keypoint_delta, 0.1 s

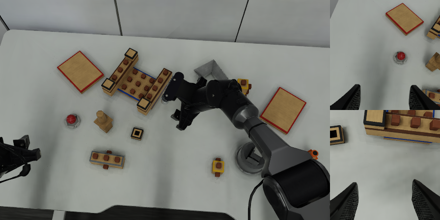R 41 835 374, -40 89 23, 41 -5 91, 57. L -336 688 225, -3 73 68, 100 -1 6, 51. Camera 943, 0 92 40, 100 0 0

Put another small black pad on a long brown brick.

R464513491491496489486497501 L500500500505500500496500500
